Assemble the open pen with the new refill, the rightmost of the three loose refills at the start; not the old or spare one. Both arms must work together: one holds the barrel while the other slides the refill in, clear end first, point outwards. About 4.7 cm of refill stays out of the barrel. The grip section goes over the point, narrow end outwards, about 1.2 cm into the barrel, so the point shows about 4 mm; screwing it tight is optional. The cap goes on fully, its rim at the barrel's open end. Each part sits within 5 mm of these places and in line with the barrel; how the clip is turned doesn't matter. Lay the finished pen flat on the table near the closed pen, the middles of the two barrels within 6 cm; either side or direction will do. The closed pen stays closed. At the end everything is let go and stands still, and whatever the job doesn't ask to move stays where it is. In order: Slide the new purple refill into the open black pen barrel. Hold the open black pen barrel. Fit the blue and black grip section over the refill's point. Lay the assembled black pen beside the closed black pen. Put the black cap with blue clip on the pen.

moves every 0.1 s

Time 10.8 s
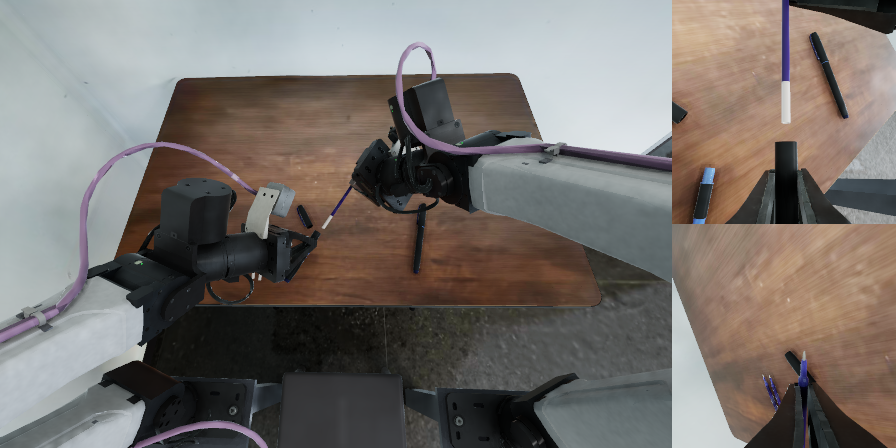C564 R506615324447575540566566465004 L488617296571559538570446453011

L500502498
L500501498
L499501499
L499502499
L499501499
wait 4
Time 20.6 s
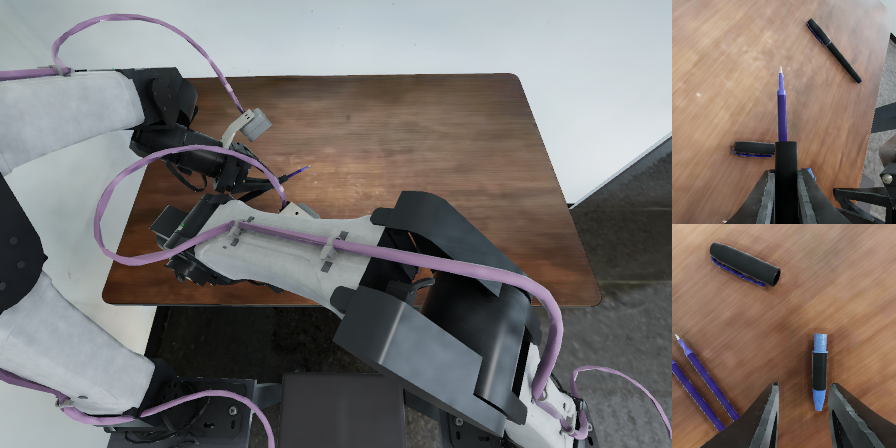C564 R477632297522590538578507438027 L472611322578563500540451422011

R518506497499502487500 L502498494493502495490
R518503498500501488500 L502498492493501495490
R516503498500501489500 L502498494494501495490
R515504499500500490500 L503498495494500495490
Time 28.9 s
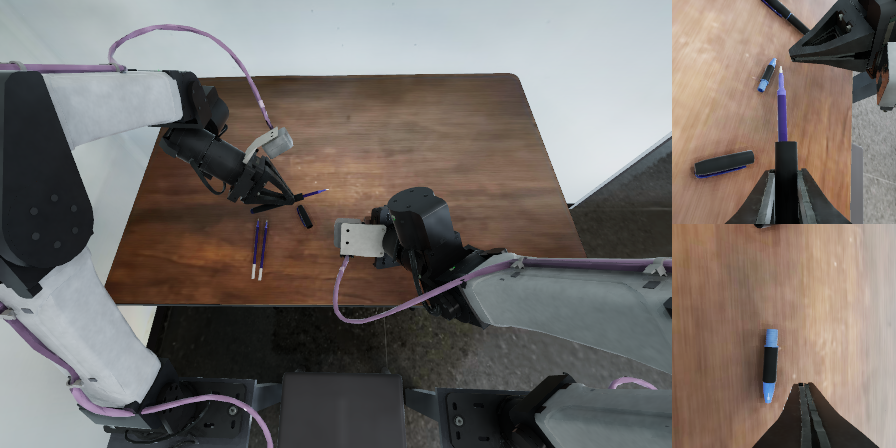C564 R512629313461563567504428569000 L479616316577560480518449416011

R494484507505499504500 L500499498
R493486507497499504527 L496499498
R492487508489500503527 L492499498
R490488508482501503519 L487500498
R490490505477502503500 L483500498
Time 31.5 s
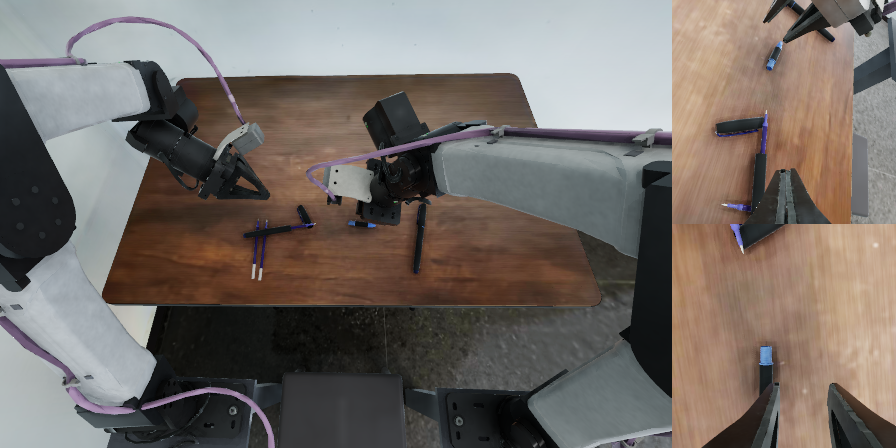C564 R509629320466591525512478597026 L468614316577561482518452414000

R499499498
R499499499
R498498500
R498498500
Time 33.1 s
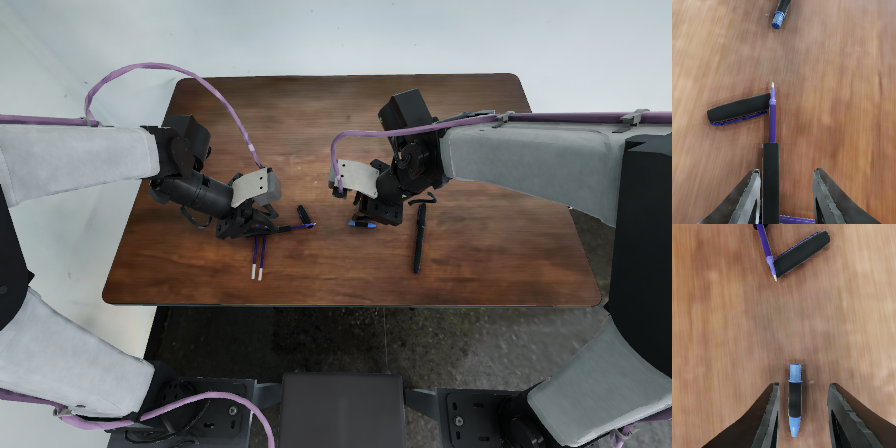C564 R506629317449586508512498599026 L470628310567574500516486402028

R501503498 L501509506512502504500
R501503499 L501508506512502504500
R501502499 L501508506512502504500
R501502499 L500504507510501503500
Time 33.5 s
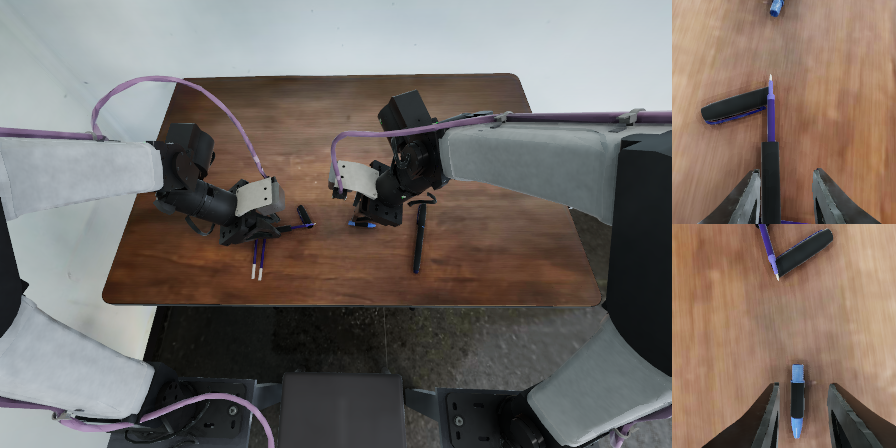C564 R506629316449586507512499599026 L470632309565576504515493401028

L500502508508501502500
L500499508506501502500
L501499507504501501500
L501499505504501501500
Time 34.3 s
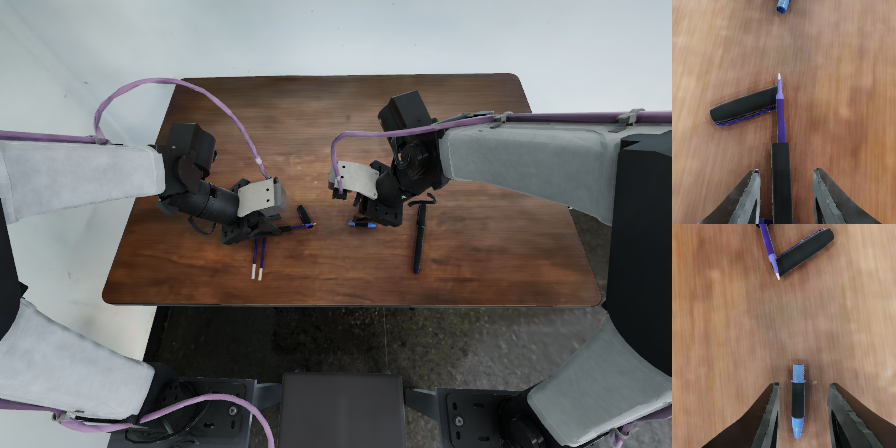C564 R506629316449586507512499599026 L470632311563577507514498401028

L500498502
L500498501
hold
hold
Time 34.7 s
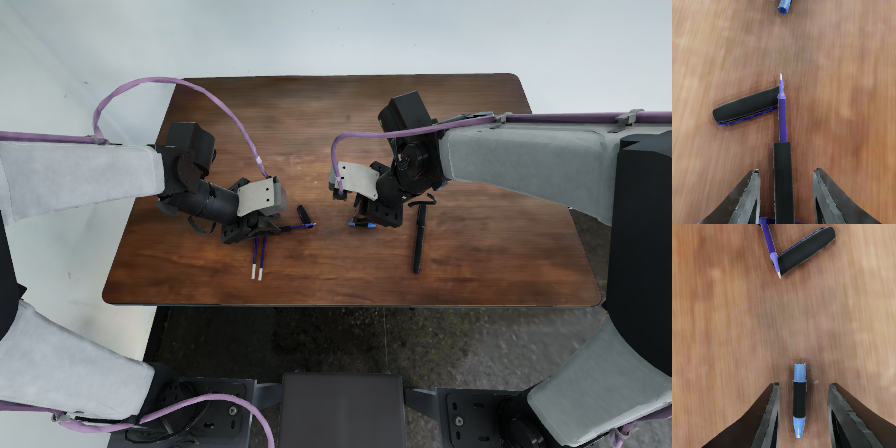C564 R507630316449586507512500599026 L470632311563577508514499401028

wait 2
R503505501500501499500 L500501501
R506511501499503498500 L500502501500499500500
R508516502499504498500 L500504502
R509518503499504497500 L500505502
R507513504500503497500 L500505500500498500500
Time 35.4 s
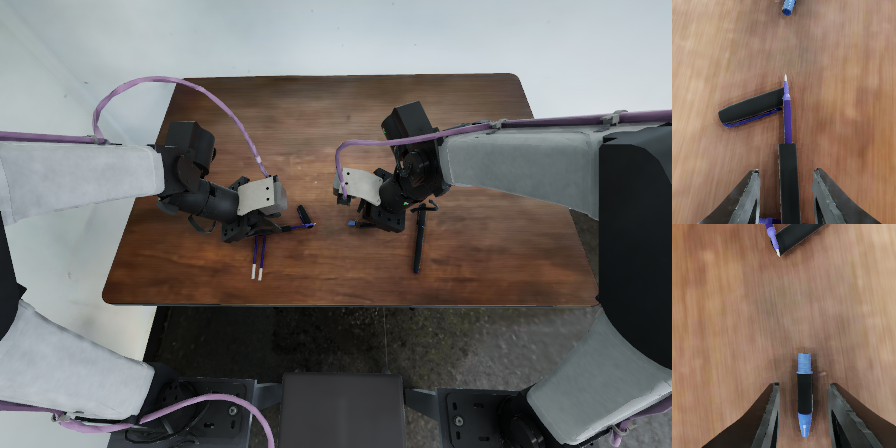C564 R509634315450587505515502599026 L470632312563577509514501401028

R504510505501502498500 L500509499
R502509505 L500513497
R502511504 L500516495497499500500
R502512503 L500518494496499500500
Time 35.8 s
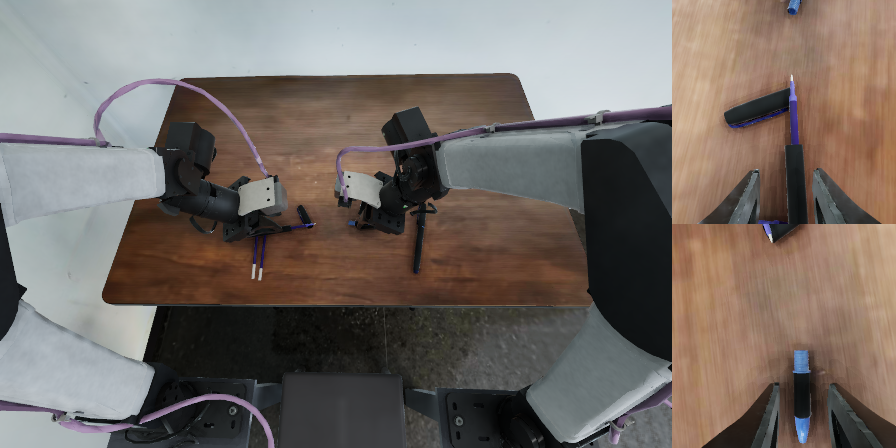C564 R509637315451587506515502599026 L470632313563577512514503401028

R502508503 L500517494496499500500
R501507504 L500520492495499500500
R501507504 L499521492494499500500
R502508503 L499521492494499500500
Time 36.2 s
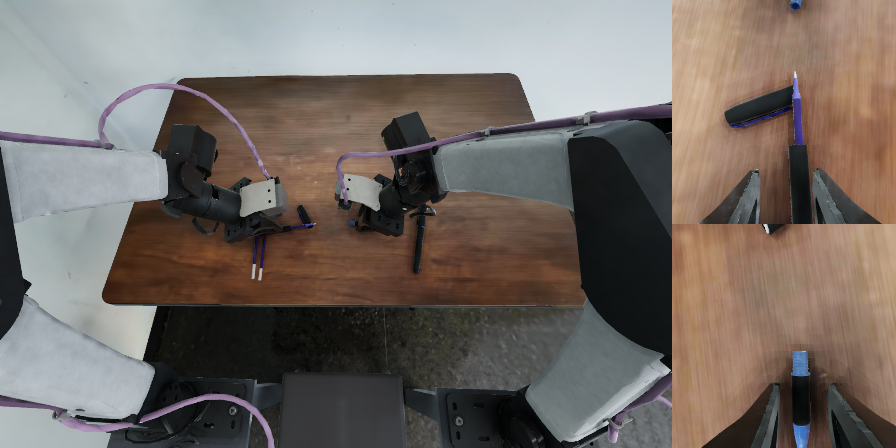C564 R509639316451587506516502599026 L470634313563577512514504401028

R502507502 L499519492494499500500
R502504503 L499515492495499500500
R502504502 L499514491495499500500
R502504501 L499514490494499500500
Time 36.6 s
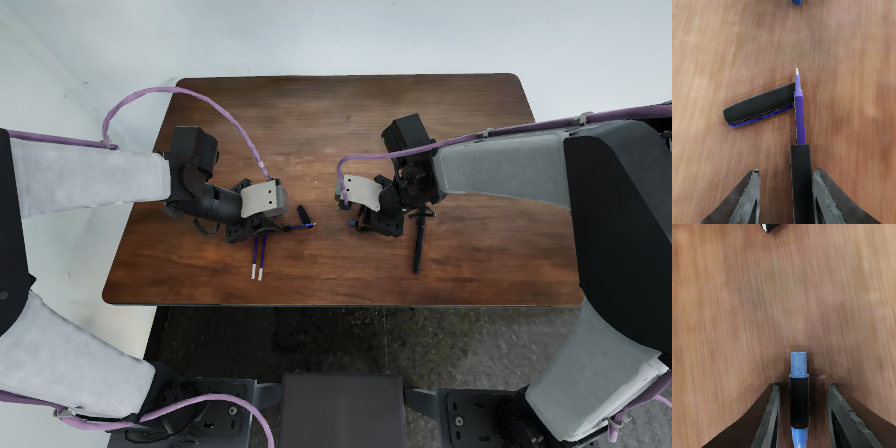C564 R509639316450587507516501599026 L470635314563577512514504401028

R502504501 L499513490494498500500
R502504501 L499511492495499500500
R502504501 L500506495497499500500
R502504500 L500503499
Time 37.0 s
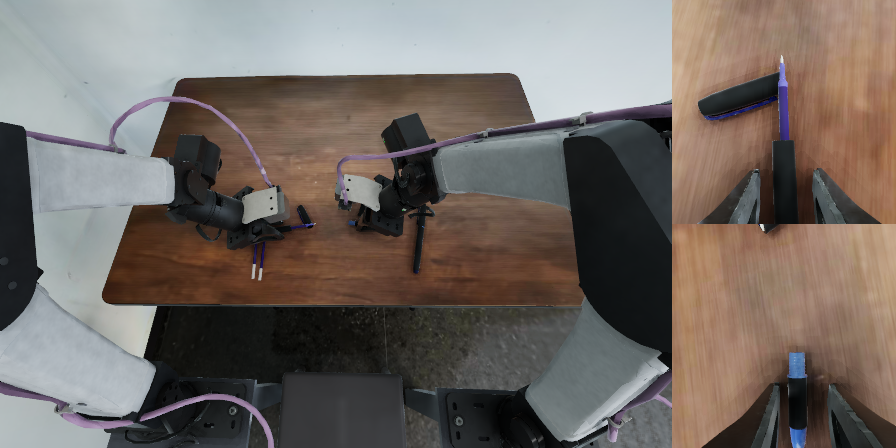C564 R509639316450587507516501599026 L470638311563577509515500401028

R502504500
R502504500
R502504500
R502503500
R502503499
R502503500 L500502500
R502503499
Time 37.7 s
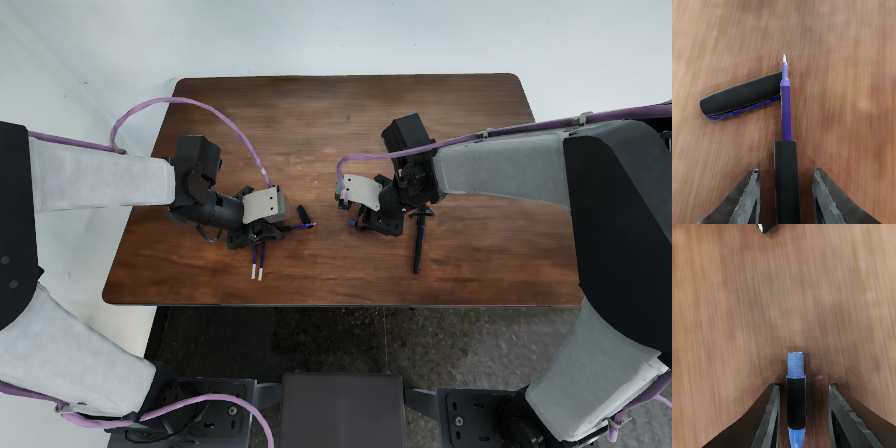C564 R509639316450587507516501599026 L470639312563577510515500401028

R502503499
R502503499499501499473 L500500500500500500472
R502503499499501499473 L500500500500500500472
R502503498499500498490 L500500500500500500488
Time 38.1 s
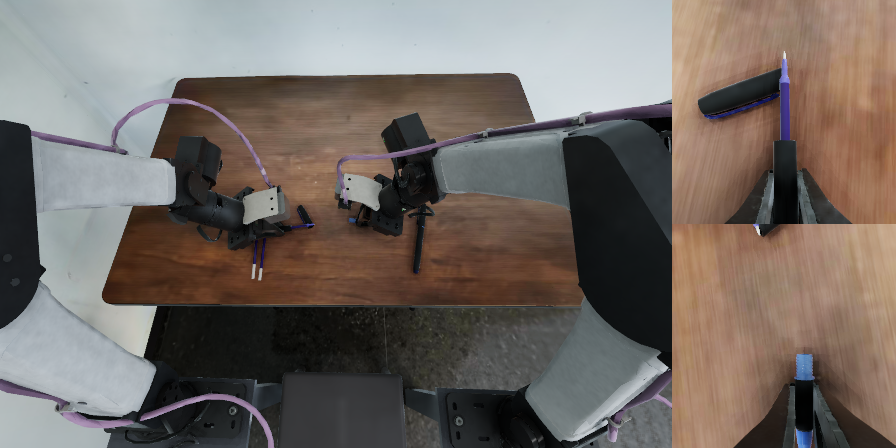C564 R509640317450586508516501599010 L470639312563577509515500401011

R502503498499500498491 L500500500500500500489
R502503498499500498491 L500500500500500500489
R503503499 L500500500500500500489
R503493499502500498491 L500489500498501500490
R503484499505499497491 L500478500497502499490
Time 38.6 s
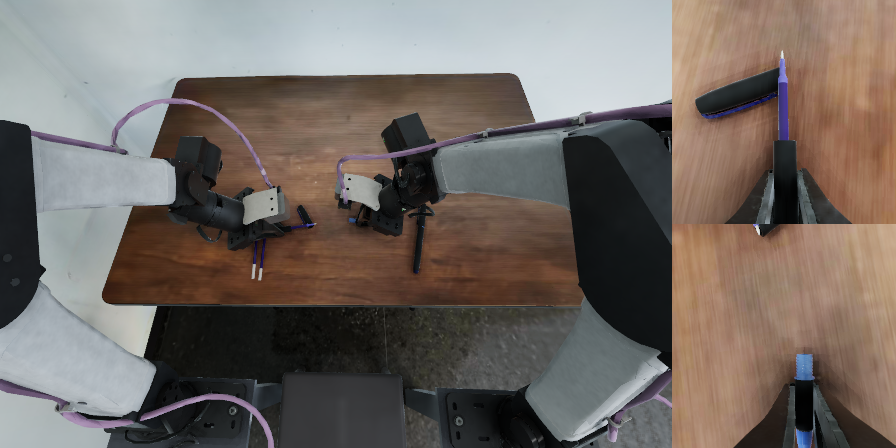C564 R509640317450587508516501599010 L470639311563577508515498401011

R503477499513498496491 L500467501491505497490
R503470500520496495491 L501459503488508495490
R499463501526494496491 L503457503484511493490
R493455508531493498491 L503462496478512492490
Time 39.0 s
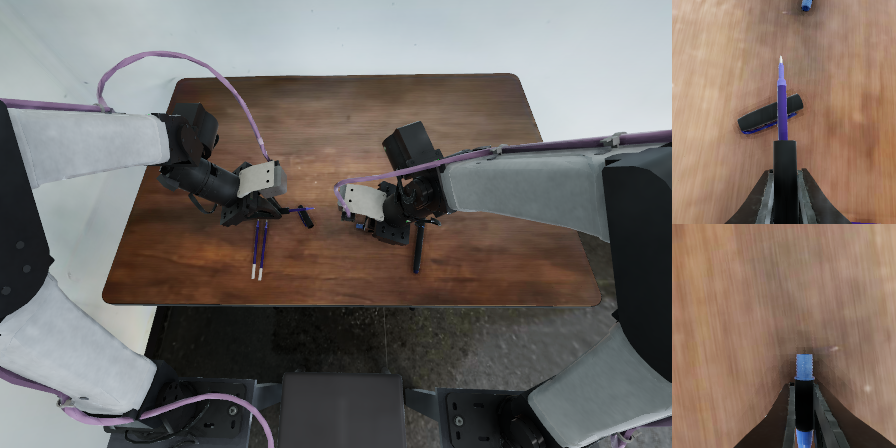C564 R512638313458589517514488598010 L470628317564577498508490401011

R489452512534492499491 L503465490474513491490
R488451513535492500491 L503462487473513491490
R486452512535491500491 L502468485479509492490
R485452512536491500491 L502476482485505493490
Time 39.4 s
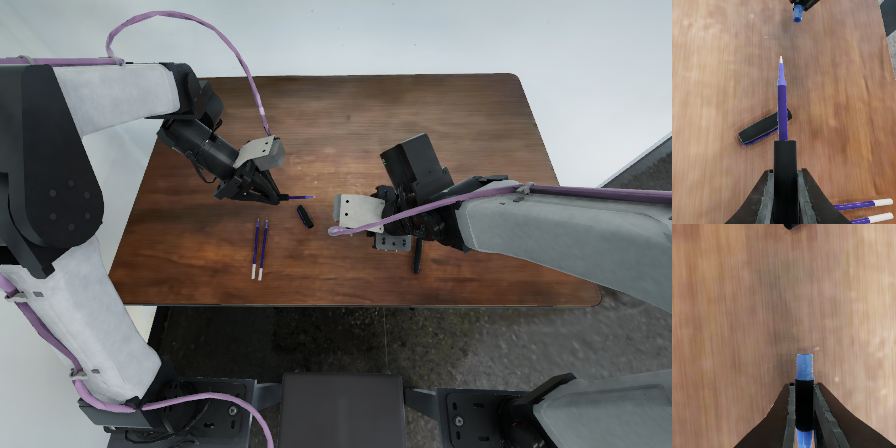C564 R512631312461585537506463593010 L471622318566571477497472404011

R481451512536491500491 L501483480490502495490
R479451512536492500491 L501487487493501495490
R475452512537492500491 L501489492496500496490
R474454512535493501491 L501490495497500496490
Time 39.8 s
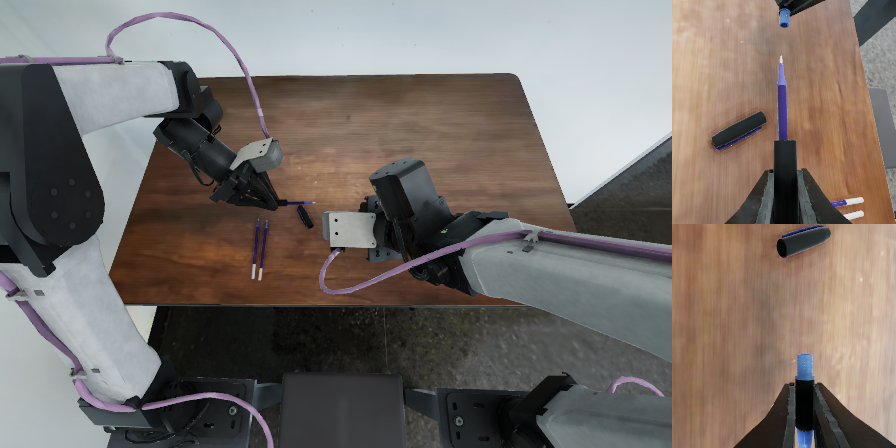C564 R508626310462575554495440580010 L471620315567568472495466406011

R478458513529495503491 L501492497498500497490
R479459515524496505491 L501494499
R480461515520497506491 L501496501
R479465512517497506491 L501499501
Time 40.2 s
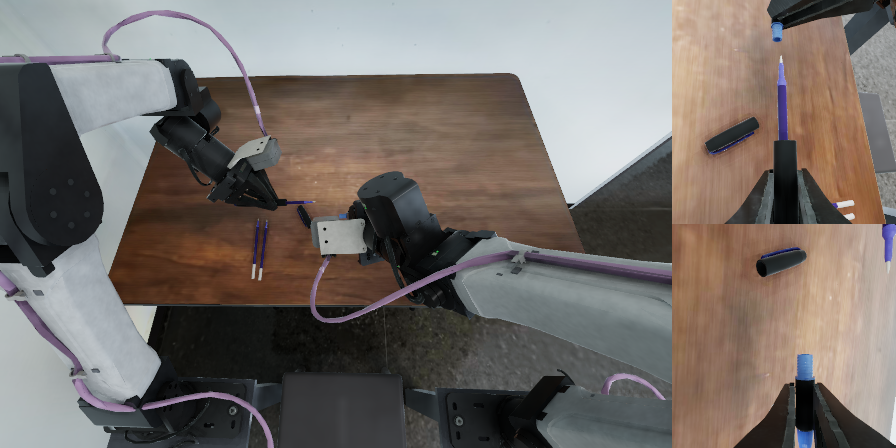C564 R504623312461566564492428569010 L471618314569566471494465407011

R480470509514497505491
R481474507512497505491
R482477506511497504491
R481476506510497505491
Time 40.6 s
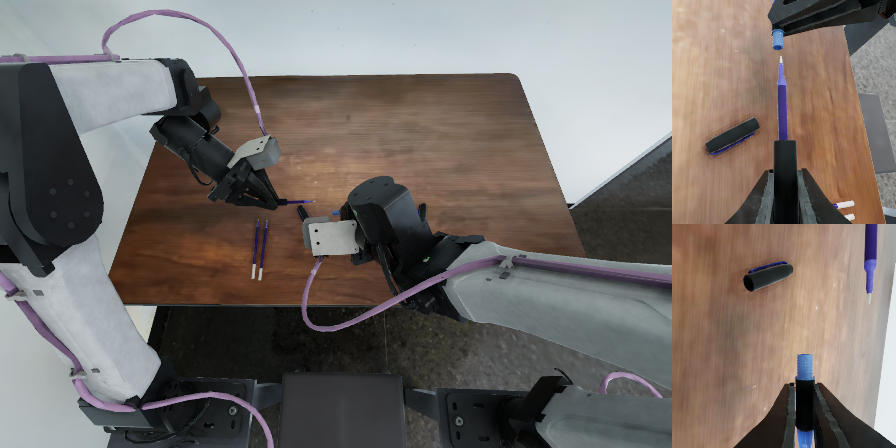C564 R501622312461563568491424565010 L471618314569566471494465407011

R484476506509497505491
R486476506508497505491
R488475507508497506491
R487475506508497506491
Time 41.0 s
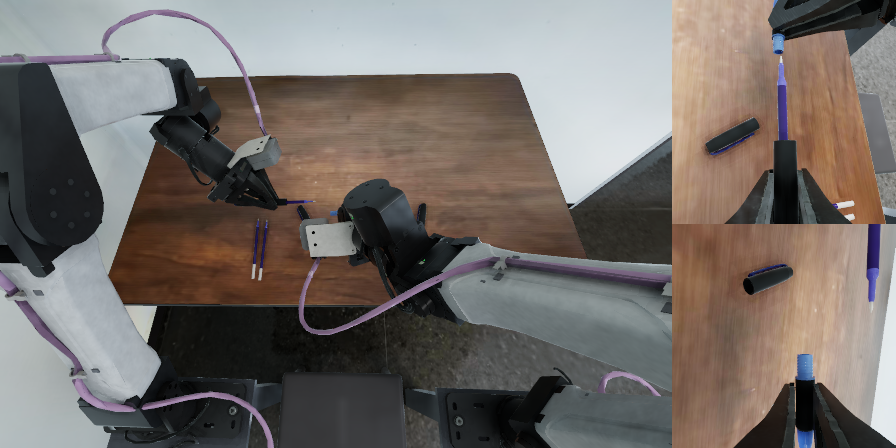C564 R500622312461562568490423564010 L471618314569566471494465407011

R487476506507497506491
R488476505507497506491
R489478505506497505491
R491480504505498505491
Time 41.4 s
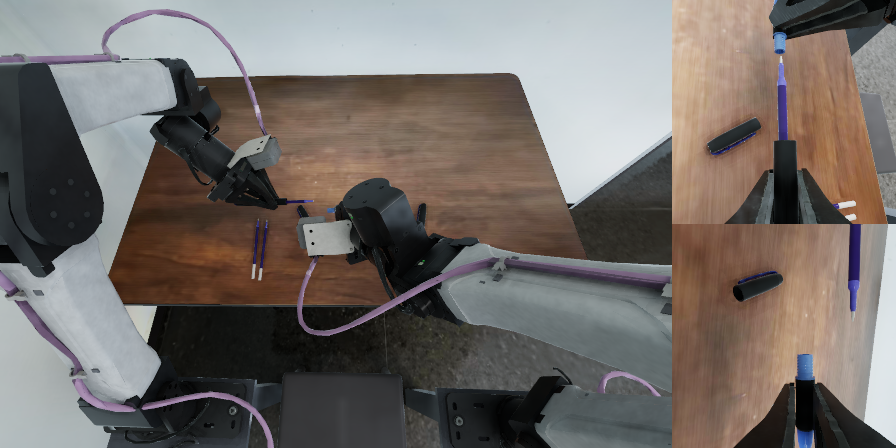C564 R499620313459559570491421561010 L471618314569566471494466406011

R493483504504498504491
R495487502503499503491
R497492501
R499498500
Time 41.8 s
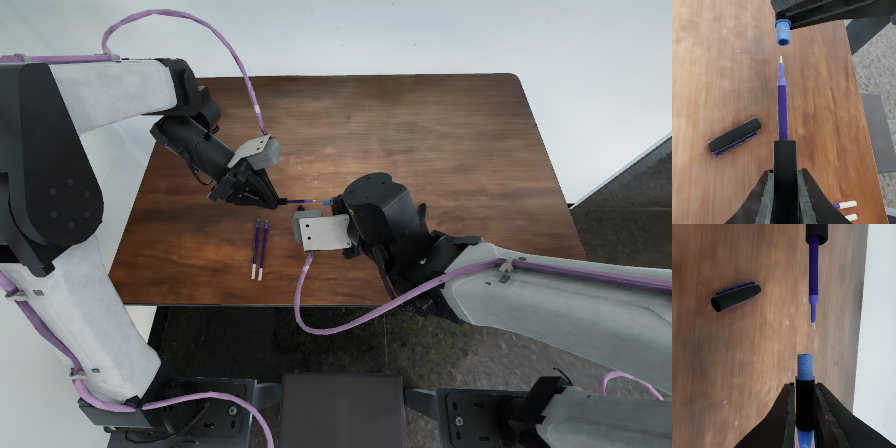C564 R497616314457555572493419558010 L471618314569566471494466406011

hold
R500502499
R501502499
R501502499
R501502499
R501502499
R501502499
R501502499
R501502499
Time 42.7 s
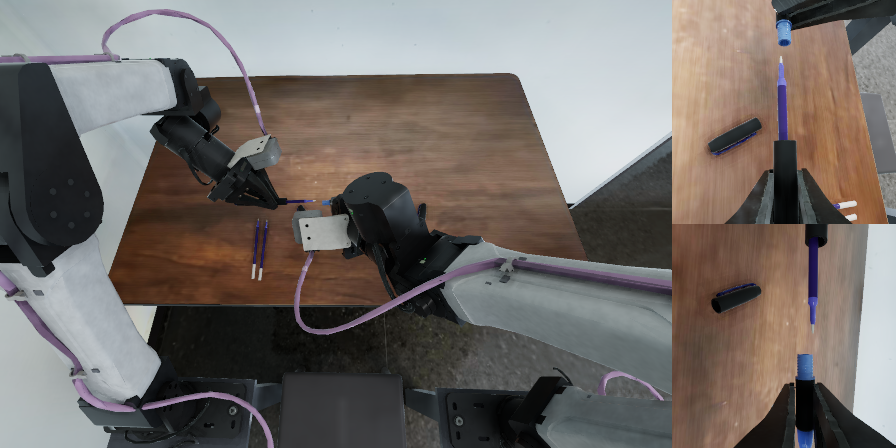C564 R497616314457555571493419558010 L471618314569566471494466406011

hold
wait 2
R499499502
R498496504
R495496505
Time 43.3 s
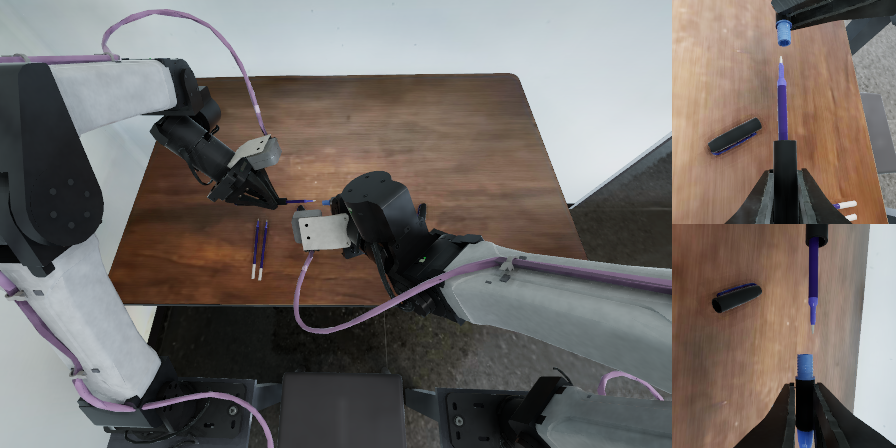C564 R497615314457555571493419558010 L471618314569566471494466406011

R493498504
R494502502
R495506500
R498508501
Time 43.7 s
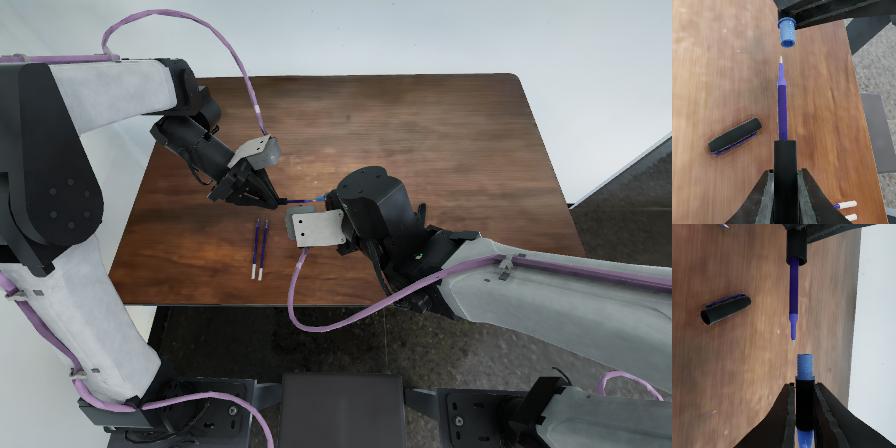C564 R495613315455554571493418557010 L471618314569566471494466406011

R500508501
R501508502
R501509502
R501508502
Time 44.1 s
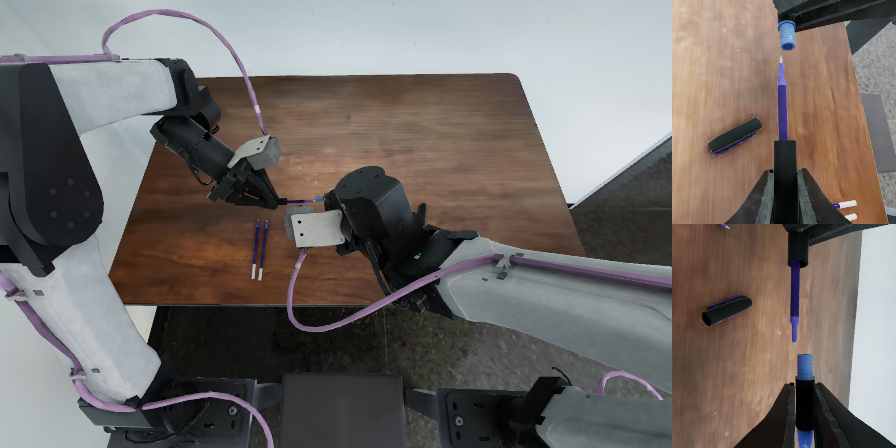C564 R494614315455554571492419558010 L471618314569566471494466406011

R501507501
R501504501
hold
hold
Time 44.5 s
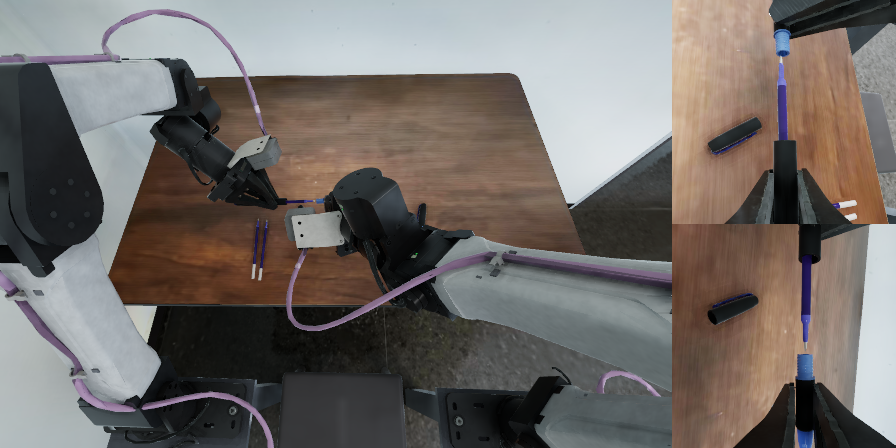C564 R495615315456556571492419559010 L471618314569566471494466406011

hold
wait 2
R499500500
R498500501
R496500501
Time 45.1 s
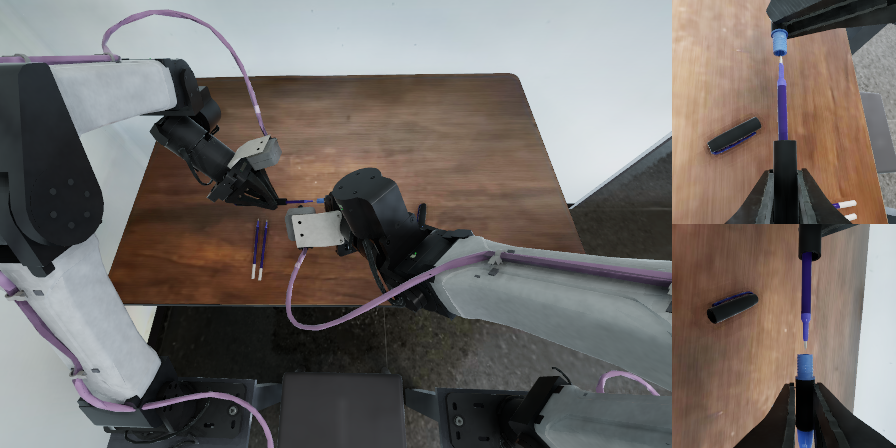C564 R495615315457556571492419559010 L471618314569566471494466406011

R494500500
R492500500
R492500500
R494499501
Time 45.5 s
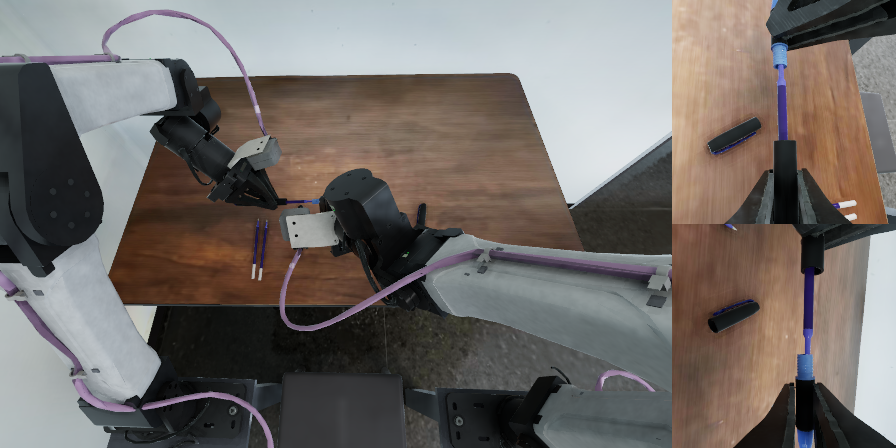C564 R492616315457556571492420559010 L471618314569566471494466406011

R494499501
R493499500
R491500500
R490499500
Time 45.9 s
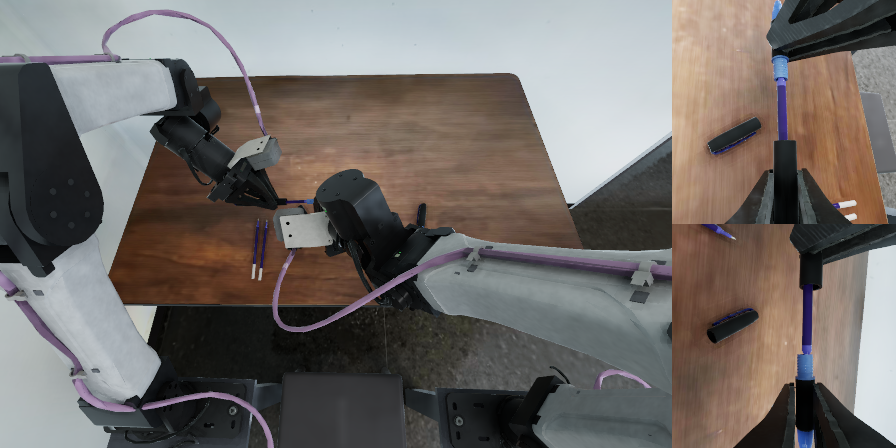C564 R490616315457556571492419559010 L471618314569566471494466406011

R491499501
R491499501
R492500500
R492501500
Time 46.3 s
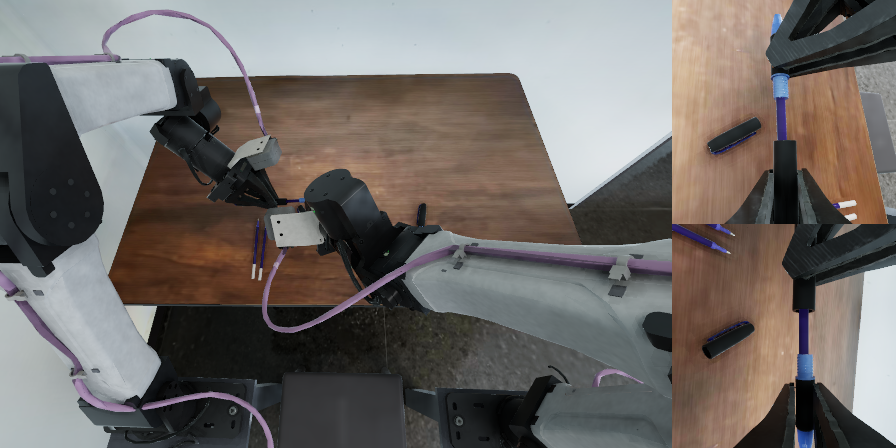C564 R487615316456555571492419558010 L471618314569566471494466406011

R492501499
R492502499
R492502499
R492502500
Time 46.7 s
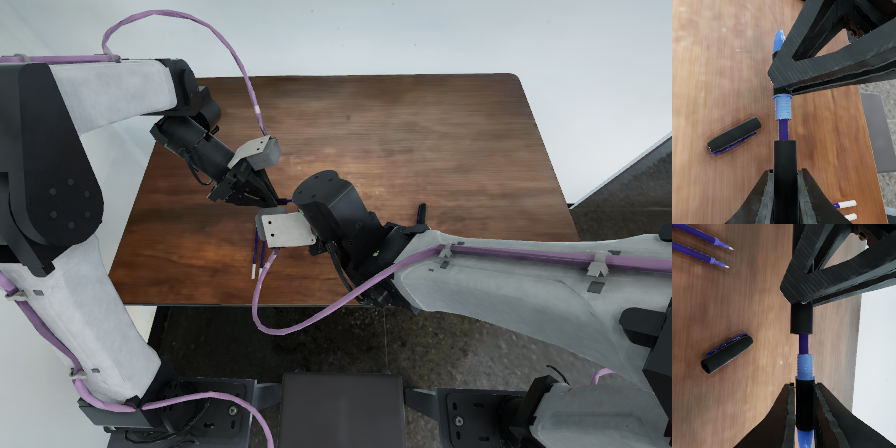C564 R484615315456555571493419558010 L471618314569566471494466406011

R494502500
R494503499
R495503499
R496503499
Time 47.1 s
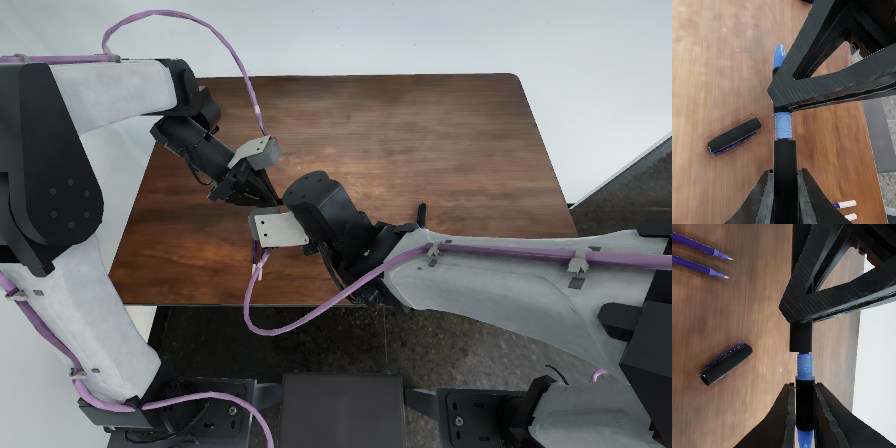C564 R481616316456555571493419558010 L471618314569566471494466406011

R498502499
hold
hold
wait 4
R498502498500501500491
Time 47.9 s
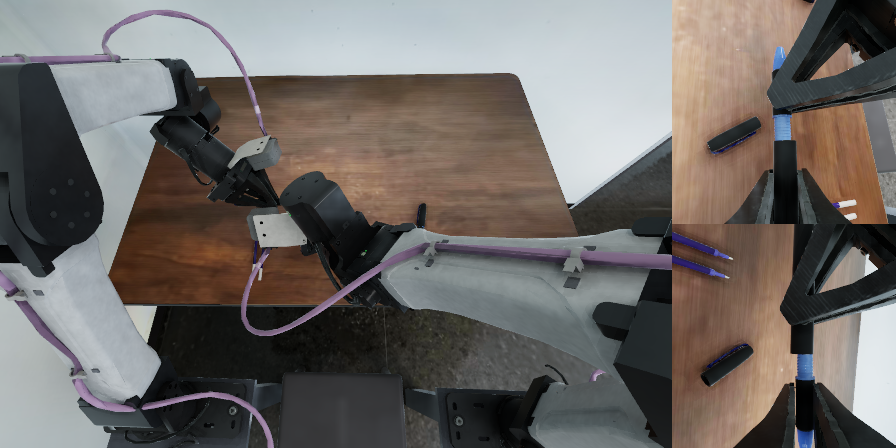C564 R481616316457555572493419558010 L471618314569567471494466406011

R497503497501502500491
R497503497
R498503497
R499502498 L501498501
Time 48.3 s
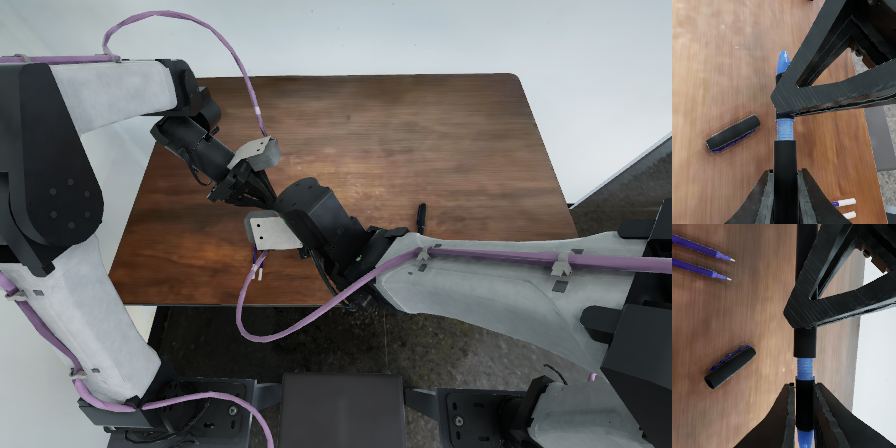C564 R480616315459555573493418557010 L471618314568567471494465406011

R499502498 L501498501
R499501500 L501498501
R498500502 L501498501
R491499501500498502491 L504496501500499497490
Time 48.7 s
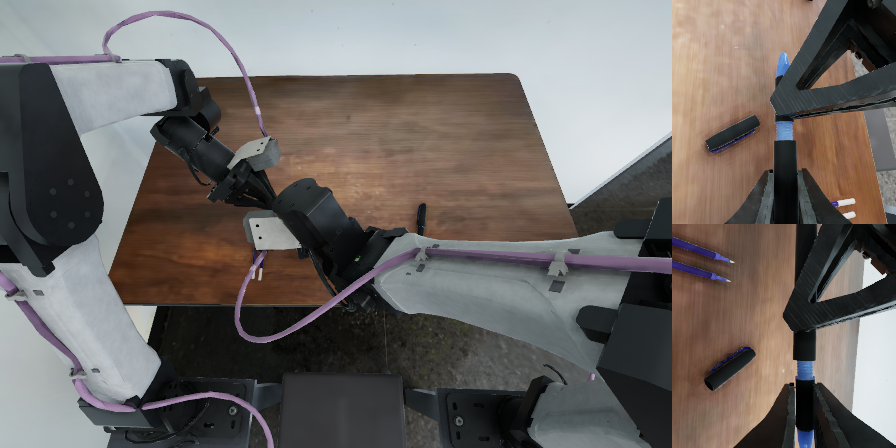C564 R480616315459554573494418557010 L471618314568567471494465406011

R486497500500497503491 L508495501500499496490
R488497499500497503491 L507495501500499496490
R487496498500497503491 L509494500500499495490
R485494496500496504491 L512492500500499494490
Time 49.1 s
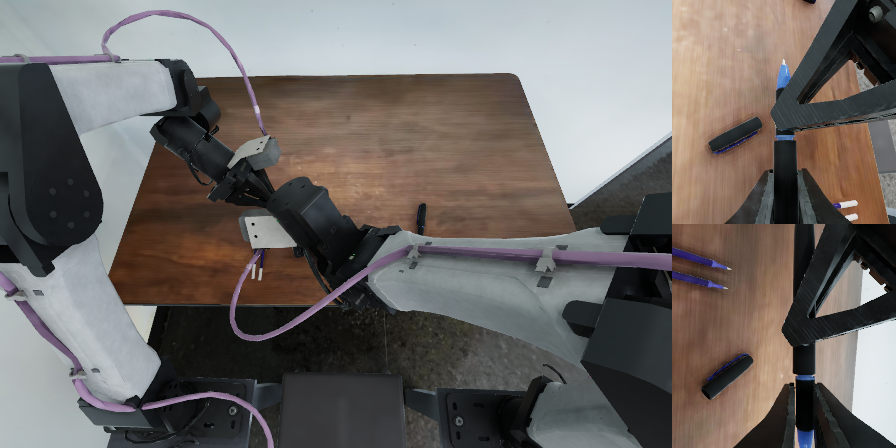C564 R479616315459554573494418557010 L471618315569566471494466406011

R484494496500495504491 L512491499499499494490
R484494496500495505491 L512491499499499494490
R484494495500494505491 L511491498499499494490
R487495496500495504491 L509493498499499495490
R489496496500496503491 L506494498499499496490
R492497497500497503491 L504496498499499498490
R494498498500497502491 L501497499499499499490
R497499498500498501491 L499499499499500500490
R497499498 L499498499
R497499498 L499498498
R496499498 L499498498
R497499498 L500498498
R497499498 L500498498
R497499498 L500498498
R497499498 L500498498
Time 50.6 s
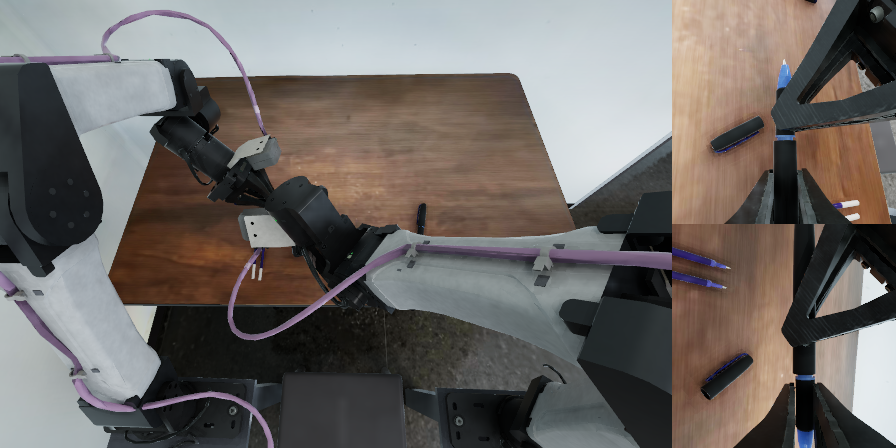C564 R478616316459555573494418558010 L471618315569567472494466406011

R497499499 L500499498
R498500499
hold
hold
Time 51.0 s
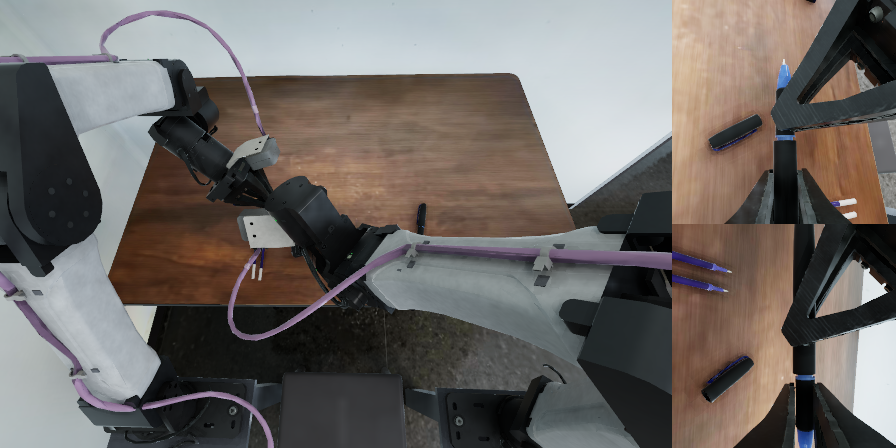C564 R478616315458555573494419558010 L471618315569567471495465406011

R499500500501500500527
R499500500500500500527
R500500500500500500521
R505502503 L501500502
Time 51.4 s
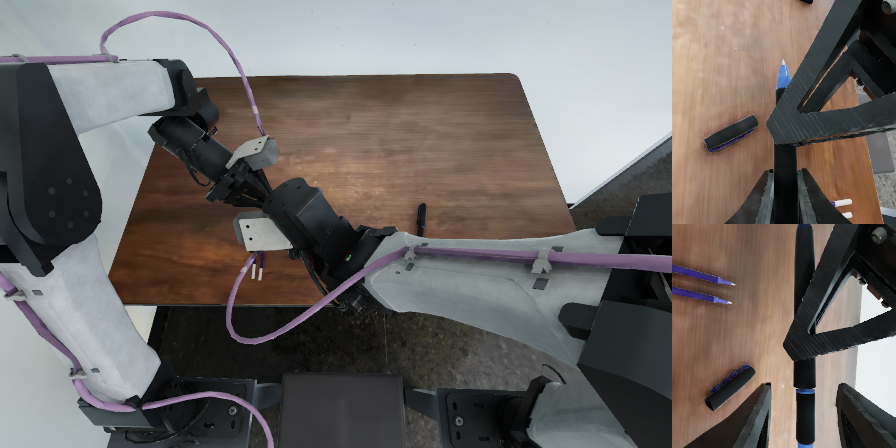C564 R476616314455554571494419558035 L471618314569566470494464407011

R506502504501503499500 L501500503
R506502504501503499500 L501500503
R510496495 L500501503
R515491486 L500501503
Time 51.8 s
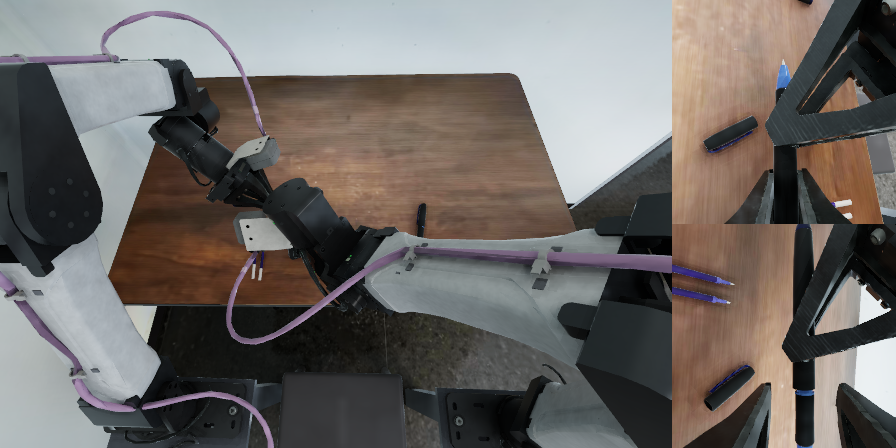C564 R477616314456554572493419558035 L471618314569566470494464407011

R523488482496506499500 L492501498500492499490
R526482482493510501500 L484501494497485499490
R525484488489515503500 L478500488495479498490
R526494490484519502500 L473494490496475499490
